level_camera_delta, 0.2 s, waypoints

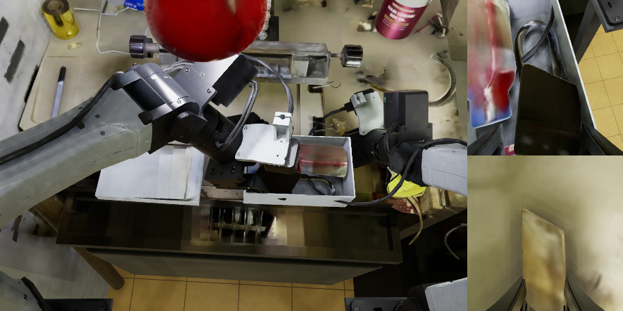R 250 696 347, -20 82 54, 94 0 34, 27. L 55 539 210, 63 76 -14, -24 2 -97, 55. Camera 705, 1 91 40, 100 -1 0

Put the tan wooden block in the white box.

R500500500500500500492 L505495497501502498510
